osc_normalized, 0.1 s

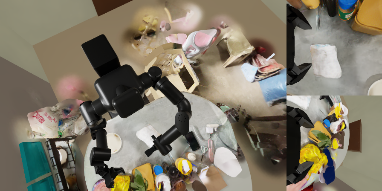R 462 -324 250, 77 24 -59, 29 -96 -1, 107. L 392 48 103, 0 0 -100, -99 -11 0, 106. Camera 269 -19 1409, -22 13 -97, 52 86 0

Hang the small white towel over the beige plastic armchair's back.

[0.000, 0.000, 0.000, 0.000, 0.000, 0.000, -1.00, 0.010, -0.002, -0.081, -0.001, -0.003, 0.011, -0.24]
